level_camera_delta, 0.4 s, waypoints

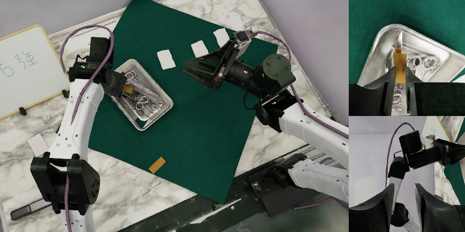R 41 525 249, -87 2 48, 1 100 -1, 34. L -183 741 272, -14 95 28, 33 -22 92, 16. Camera 774, 0 97 22, 100 0 0

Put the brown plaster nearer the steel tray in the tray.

R499500500500500500501 L500493501502500500484
